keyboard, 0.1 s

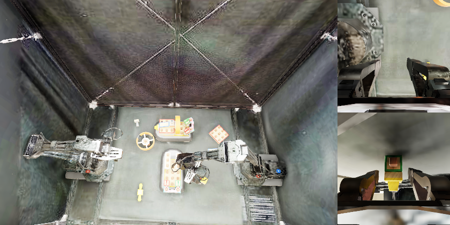R 194 1189 146, 65 64 -41, 53 0 85, 52. L -308 1028 226, 1 100 0, 100 -1 -3, 45. Camera 1228, 0 90 44, 100 0 0

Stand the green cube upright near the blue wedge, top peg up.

R> d1 f2 s1
